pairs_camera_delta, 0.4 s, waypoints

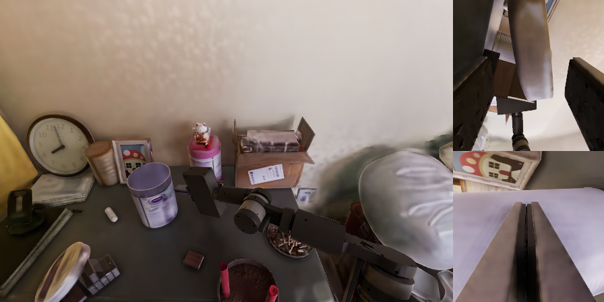R -161 129 668, -83 2 56, 29 87 39, 0. L -427 376 429, 26 -66 71, -36 -74 -56, 41. Base. Camera 583, 0 -83 -56

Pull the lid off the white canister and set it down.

R: position x=+0 y=+0 z=+0 rotation rx=+0.1 ry=+0.6 rz=+0.3 | L: position x=+1 y=-3 z=+2 rotation rx=+0.9 ry=+2.1 rz=-10.2 grip=+1 | base forward=+0 left=+0 turn_left=+0.0
